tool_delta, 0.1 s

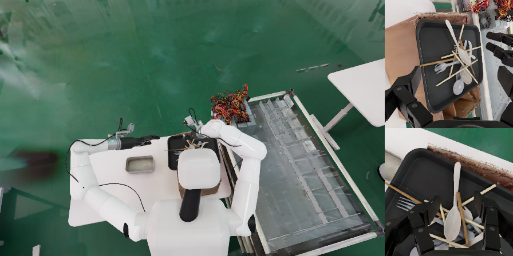R -38 1159 658, -33 85 40, 83 6 55, 46. L -245 1119 604, 73 56 39, 63 -78 -6, 97. Camera 1581, -1 85 52, 100 2 0

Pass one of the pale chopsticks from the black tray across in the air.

R503501507496499503499 L505494500502498495500
